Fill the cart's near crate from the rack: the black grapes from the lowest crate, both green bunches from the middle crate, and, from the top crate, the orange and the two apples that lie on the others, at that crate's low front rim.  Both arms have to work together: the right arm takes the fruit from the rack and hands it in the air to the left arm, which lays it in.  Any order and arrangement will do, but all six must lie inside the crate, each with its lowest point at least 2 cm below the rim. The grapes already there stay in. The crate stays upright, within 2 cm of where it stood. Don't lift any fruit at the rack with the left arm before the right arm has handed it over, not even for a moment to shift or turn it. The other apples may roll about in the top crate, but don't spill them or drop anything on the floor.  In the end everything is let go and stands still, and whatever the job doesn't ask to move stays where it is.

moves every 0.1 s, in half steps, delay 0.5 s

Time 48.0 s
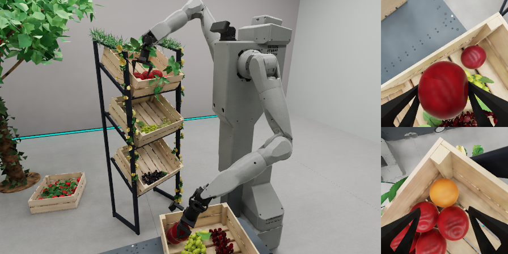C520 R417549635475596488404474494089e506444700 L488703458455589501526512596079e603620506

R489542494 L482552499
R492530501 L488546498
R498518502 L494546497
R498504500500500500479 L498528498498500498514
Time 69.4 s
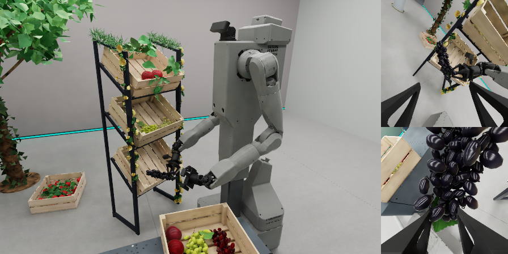C520 R466717599480560422424541551044e564631678 L483693557424524561535436568090e614631562

R509492479492498501490 Le502500488
R494496501 Le501500490
R489496506
R491496505
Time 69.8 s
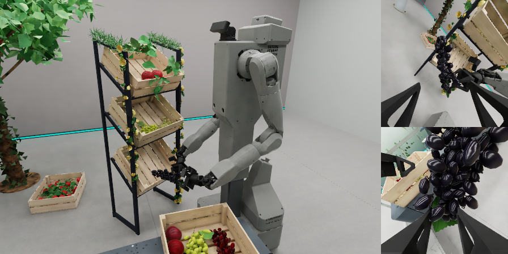C520 R477712583484538409417546533044e567632673 L483693556424524560535436569090e614631562

R491496503
R493498503
R496498501
hold
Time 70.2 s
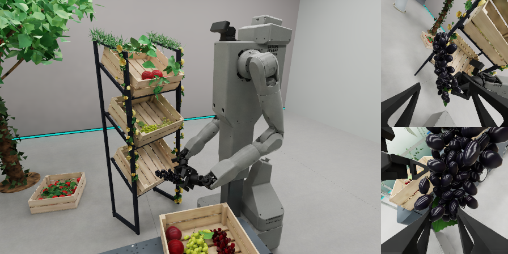C520 R481710577487532406416547528044e568632670 L483693556424524561534436569090e615631561

hold
hold
L482508513
L466514527
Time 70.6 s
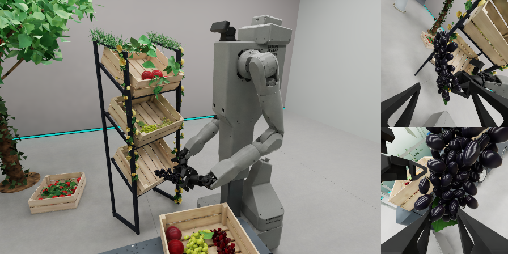C520 R480710577486531406416547528043e568632670 L484693556424524561534436569090e614631561

L445520540502498500500
L433520553
L436518549
L445514540
L453512531e461504492
L455514530e465504489
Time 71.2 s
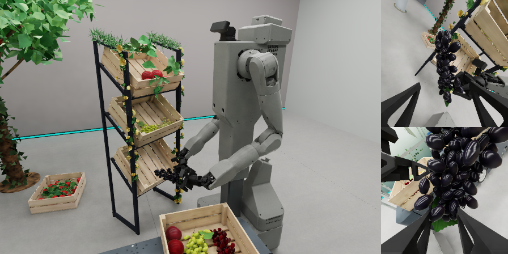C520 R480710578486531406416547528043e568632670 L480694558424525560534436569090e611632561

L472506522502500502460
L488502500500498502460
L499502494500498500467
L500502498500500500484e501500490
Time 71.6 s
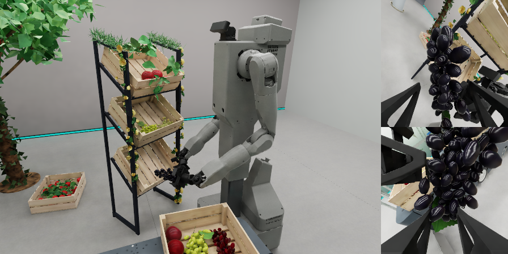C520 R480710578486531406416547528043e568632670 L469698567424524560534436569090e602633564

L500502498500500500485
L503502494498500500486
L504502501500502500486
L502502500500502500486
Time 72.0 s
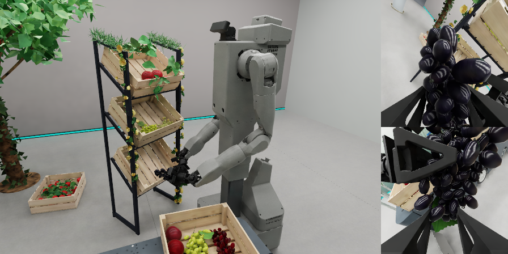C520 R480710577486531406416546528043e568632670 L464698571423523560534436569060e597633563

hold
hold
hold
hold
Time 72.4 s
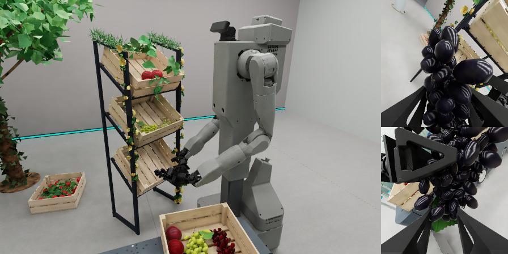C520 R480710577486531406416546528043e568632670 L464698571423523559534435569058e597633563

hold
R502500500500500500526
R502500502500500500526
R500500502500500500521
R500502500502500502505 L496500499
R503496519 L503504468
R506490539 L511508437e505500454
R509480562 L533502402486500496490e534498436
R514484581 L550492380473502492490
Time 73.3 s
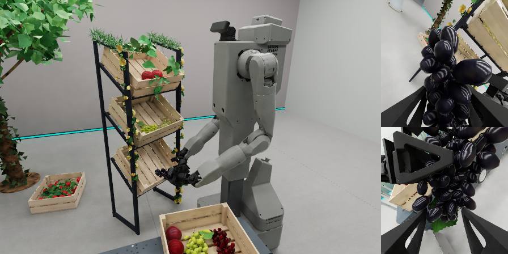C520 R480710578486531406416547528065e568632670 L464698571424522561536435567058e597633561

R518478586501502508522 L555462391461502490490
R520470580497504518522 L559454418457504490490
R520458566493504531513 L566452439455506487490
R524452558492504537500 L568458439458506486490
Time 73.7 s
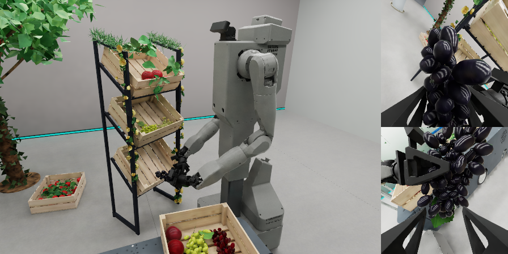C520 R479706580486530405415546527067e569631673 L467701565424524560534436569058e600633558

R522450554496506540500 L564454435455504487490
R519450549498508542500 L563452431455504487490
R518450543502508543500 L563452429453504487490
R517450537504508543500 L563452431455504487490
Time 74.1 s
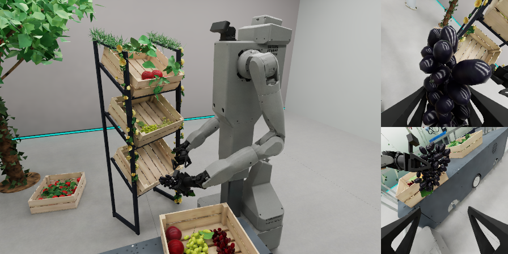C520 R481699595481525405412538528088e576628683 L476695543427545551530454584057e613631545

R510448528508506542500 L561454430455504487490
R505452523512508542500 L563458431456504485490
R493450517518508541500 L568482425454506485490
R488450514521510537500 L571502420454506485490
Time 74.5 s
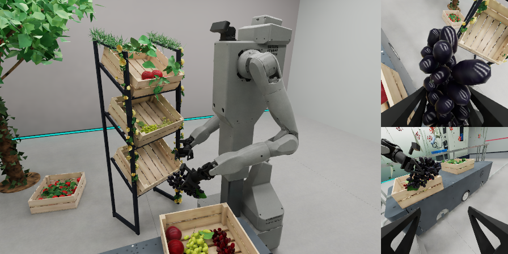C520 R483688603472514405406515530088e585624689 L488689533433564539529475592057e626627538

R479450507525510534500 L574532412456504485490
R471452502528512530500 L579554407456504485490
R460454500533514525500 L579568407456504485490
R451454503535516521500 L581576403456502483490
